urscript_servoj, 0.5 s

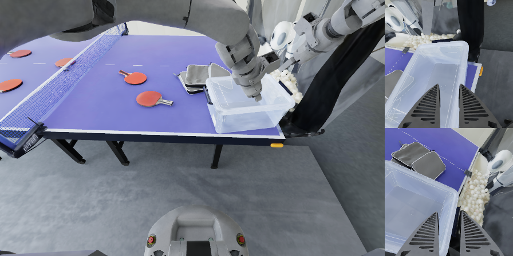R joints 74 -65 -124 -95 88 -54 -5, 700 -394 323, 63 -5 -78, 36 -86 35, 51. L joints -55 6 108 -87 -101 39 16, 585 -241 254, 46 -47 -75, -88 -36 -31, 45. Base. Head 0 48. Camera 48 25 651, 66 0 -75, 0 -100 0
servoj([1.2961, -1.1346, -2.1598, -1.6498, 1.5277, -0.9366, -0.0905]) # right
rq_move(147) # right
servoj([-0.9616, 0.0970, 1.8906, -1.5138, -1.7680, 0.6843, 0.2876]) # left
rq_move(159) # left
set_base([0.000, 0.000, 0.0000])
set_head([-0.0003, 0.8423])

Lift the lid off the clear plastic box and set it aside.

servoj([1.4926, -1.1656, -2.4644, -1.7989, 0.7537, -0.7766, 0.5555]) # right
rq_move(162) # right
servoj([-0.9344, -0.0600, 1.9531, -1.3625, -1.5062, 0.6818, 0.0701]) # left
rq_move(160) # left
set_base([0.000, 0.000, -0.0001])
set_head([0.0000, 0.8400])
